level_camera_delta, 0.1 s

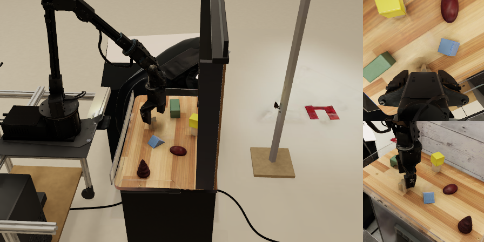R -79 666 865, 0 100 0, -56 0 -83, 56. Camera 712, 0 62 78, 100 0 0

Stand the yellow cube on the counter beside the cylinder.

R536469489498493495501
